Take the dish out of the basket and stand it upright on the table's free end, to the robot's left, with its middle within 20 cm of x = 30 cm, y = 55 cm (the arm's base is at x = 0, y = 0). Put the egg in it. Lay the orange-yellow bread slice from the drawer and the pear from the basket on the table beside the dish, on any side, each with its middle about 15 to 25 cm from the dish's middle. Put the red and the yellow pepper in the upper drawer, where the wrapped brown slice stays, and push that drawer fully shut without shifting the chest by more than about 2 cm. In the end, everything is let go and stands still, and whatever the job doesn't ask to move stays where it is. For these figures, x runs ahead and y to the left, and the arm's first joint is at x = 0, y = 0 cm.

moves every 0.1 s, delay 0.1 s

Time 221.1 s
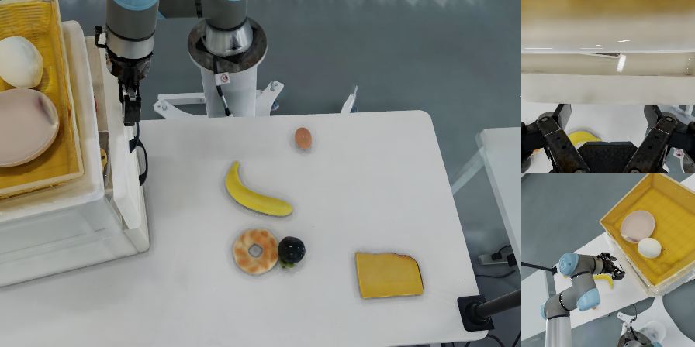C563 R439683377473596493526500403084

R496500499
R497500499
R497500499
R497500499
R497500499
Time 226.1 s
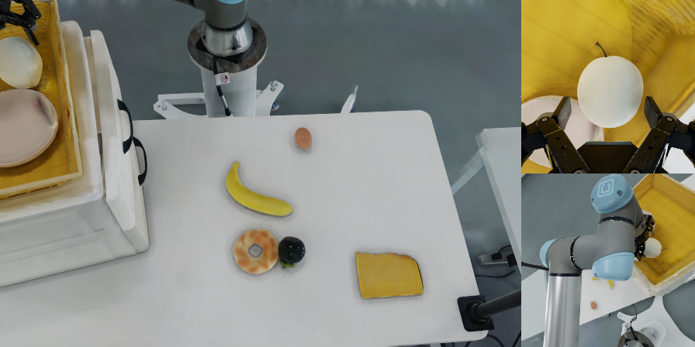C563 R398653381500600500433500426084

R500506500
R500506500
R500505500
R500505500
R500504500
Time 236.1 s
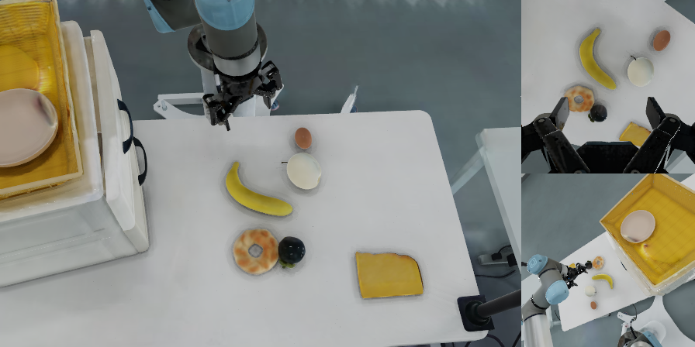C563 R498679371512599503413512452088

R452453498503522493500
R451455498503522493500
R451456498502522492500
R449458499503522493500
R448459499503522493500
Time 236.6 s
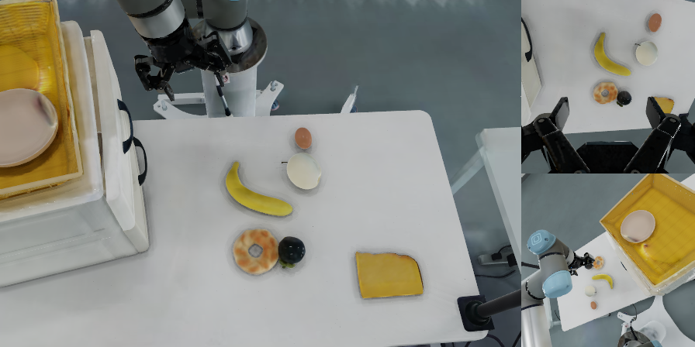C563 R476659371524597500404524484088

R447460499503522493500
R447461499503522492500
R466475500502514495500
R485490500501506498500
hold
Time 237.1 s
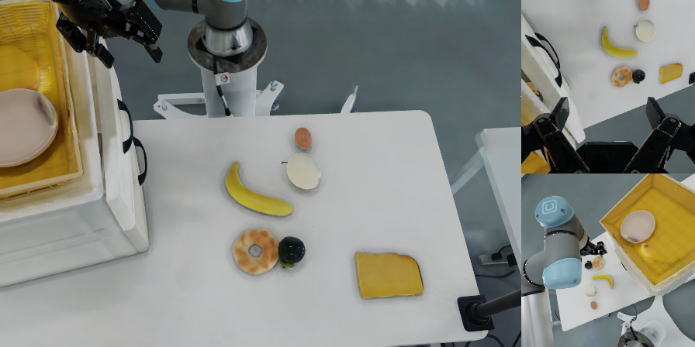C563 R455643371533594496407533513088

hold
hold
hold
R488500493501502499500
R451500477500507498500
R400504462500513496500
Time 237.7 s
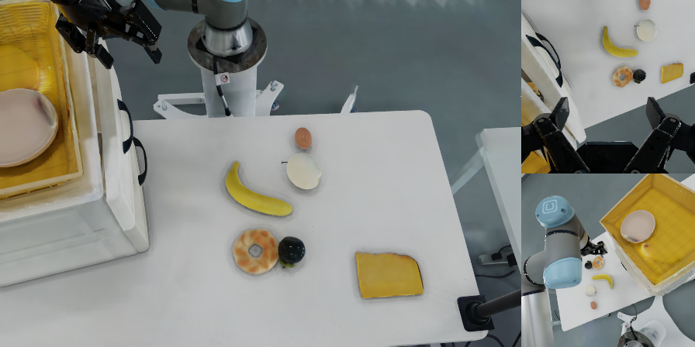C563 R453643369533594495407533514088

R354512461499517494500
R394512477499512495500
R388518491498512496500
R393522503498512497500
R385523507498512497500
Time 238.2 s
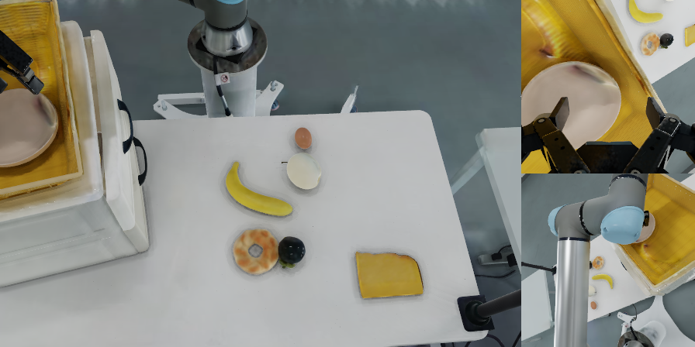C563 R404648358537592486414540532088

R445514507499506498500
R486504502
hold
hold
hold
R501504499500500500460
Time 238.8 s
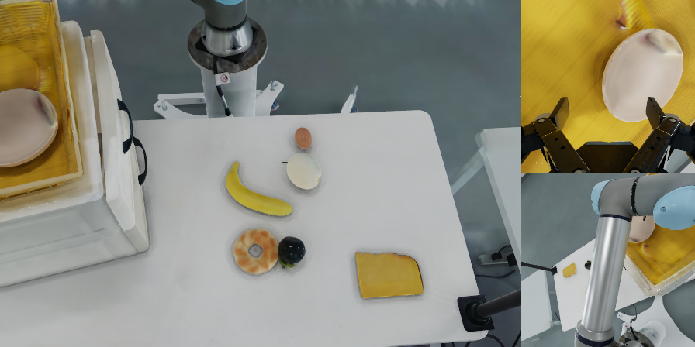C563 R383652360538591482418542538088

R503507499500500500460
R504509498500500500460
R504507498500500500463
R503507498500500500478
R503506499500500500488
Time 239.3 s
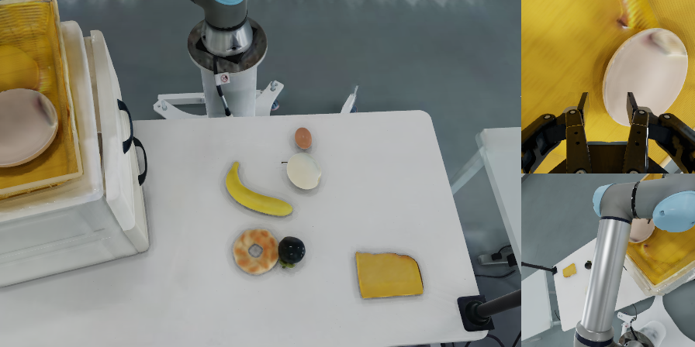C563 R383655359538591482418542538041

R503505499
R503504499
R503504499
R503503499
R503503499
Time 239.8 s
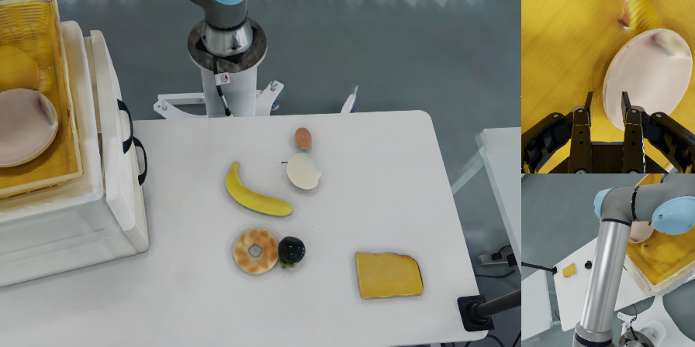C563 R385658359538591482418542538034

R502502499
R502502499
R502502499
R502503499
R502502500
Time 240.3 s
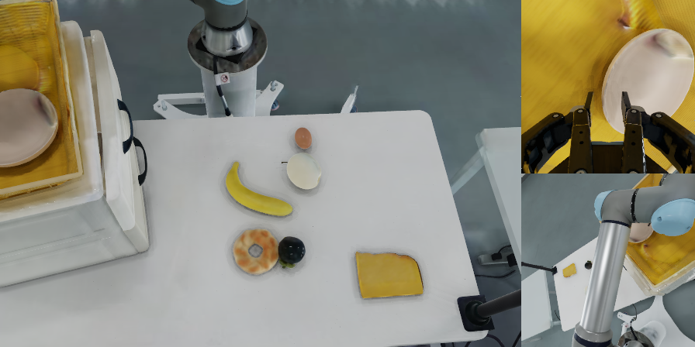C563 R385659358538591482418542538034

R501501500
R502501500
R501502499
R502503499
R501502499
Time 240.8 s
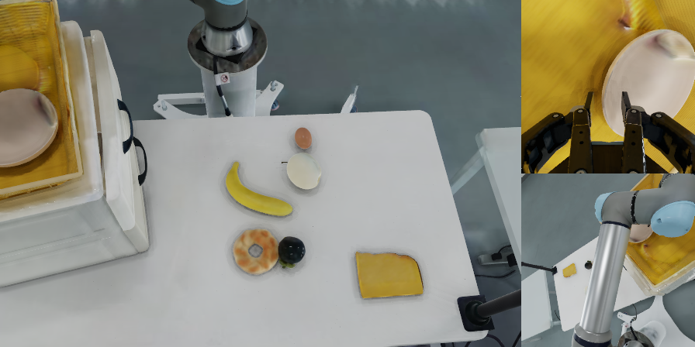C563 R386661358538591482418542538034

R502502499
R502501499
R502501499
hold
hold
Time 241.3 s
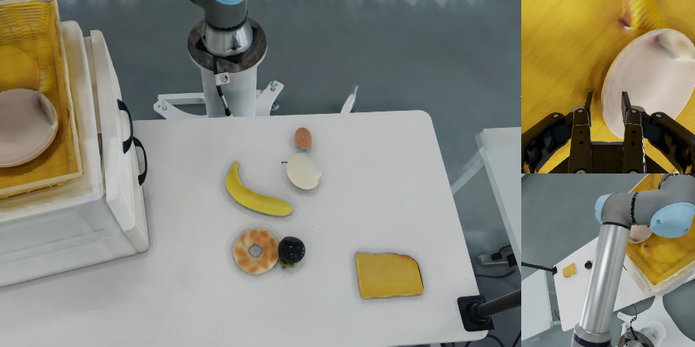C563 R386661358538591482418542538034

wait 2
R500500500500500500465
R500500500500500500465
R500500500500500500466
R500500500500500500481
R500500500500500500494
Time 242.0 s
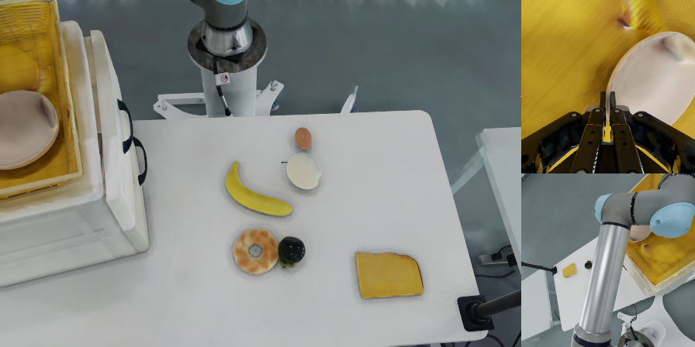C563 R386661358538591482418542538006

R500500500500500500494
R500500500500500500494
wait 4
R500493500
R500485501
R505464502
R511451503
R524445501
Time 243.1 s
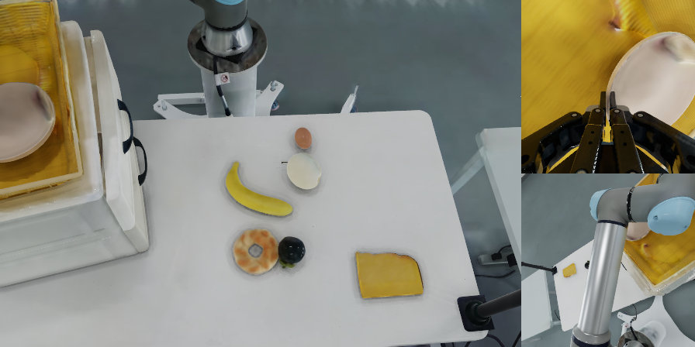C563 R387654358538591482418542538006

R533448501
R543454501
R546457502
R550462503
R551464505
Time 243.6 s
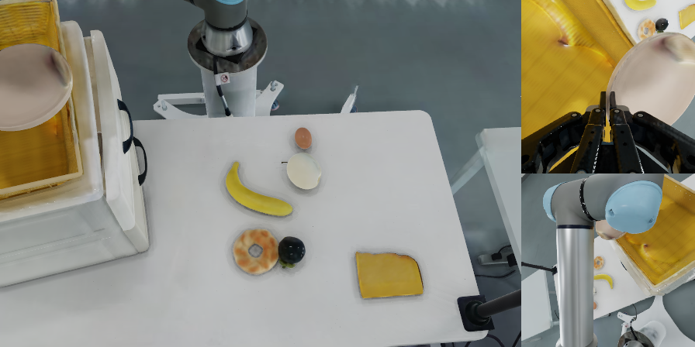C563 R404632359538591482418542538006

R551463508
R550463511
R531476508
R514489504
hold
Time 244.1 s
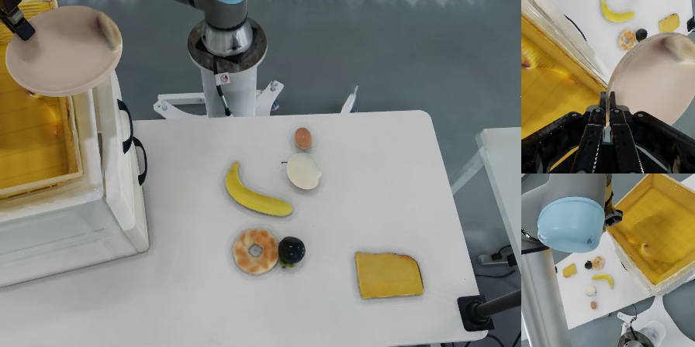C563 R423618362538591482418542538006

hold
R504505494500498500494
R516520476500494500494
R536543452500487500494
R561568429501481500494
R588589419501475500494
R565564445500482500494
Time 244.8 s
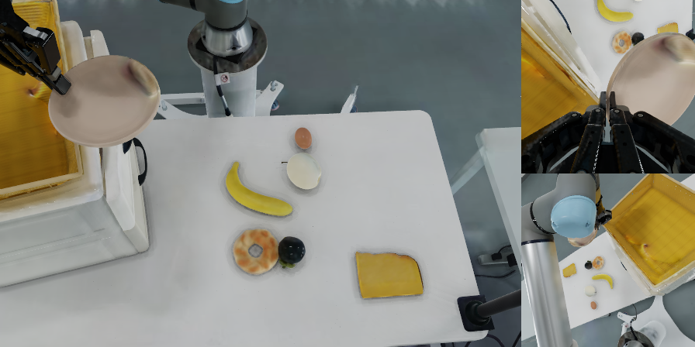C563 R438634345541591489412542524006

R582576450500480500494
R607593453500476500494
R599585460501478500494
R608590474501476500494
R624601489500474500494
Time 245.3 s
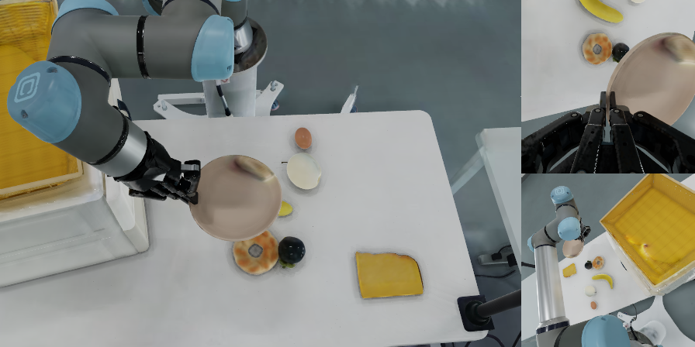C563 R479670323542591503410542493006

R613591493500476500494
R609589512500477500494
R613594528500475500494
R601585528501478500494
R587576538501480500494
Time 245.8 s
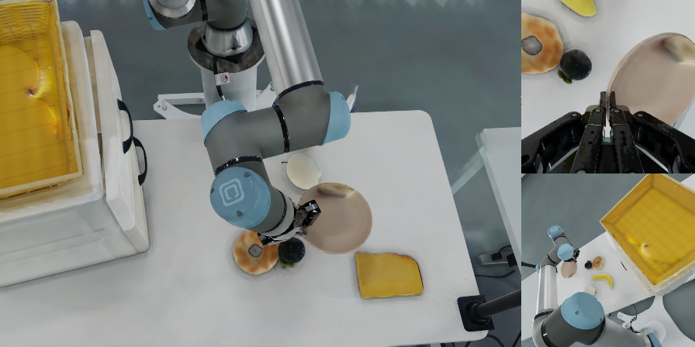C563 R532713326538591519419542459006

R580573547500481500494
R572565544500483500494
R553551540500486500494
R540541535500488500494
R540542537501488500494
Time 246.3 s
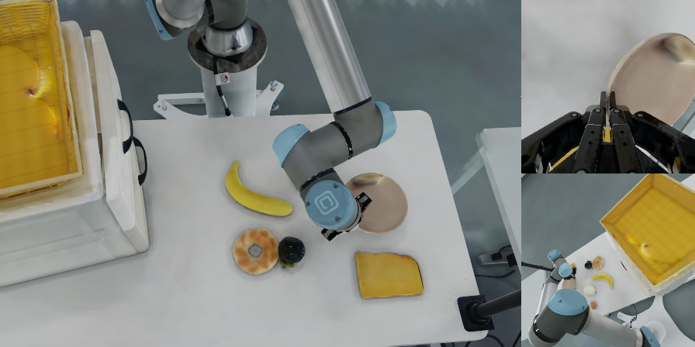C563 R562739343532591527432542440006

R516520517500495501494
R504506504
R500502501
hold
hold
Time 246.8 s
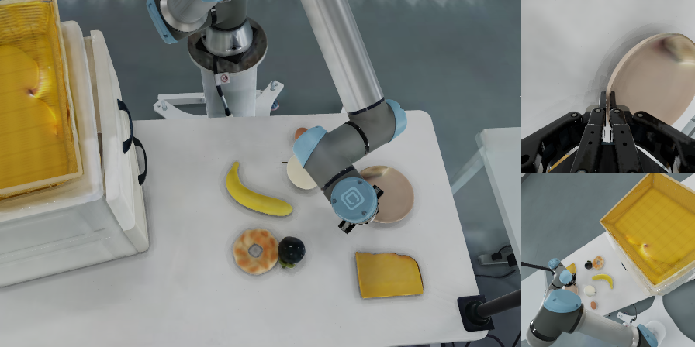C563 R569747350529591530436542436006

R500501500500500500527
R500501500500500500527
R500501500500500500527
R500501500501500500516
hold
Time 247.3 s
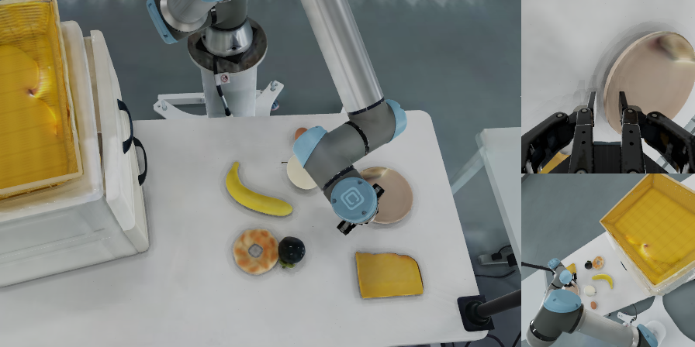C563 R569747350530591530436542436030

hold
hold
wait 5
R497492498
R495485495
R492475492
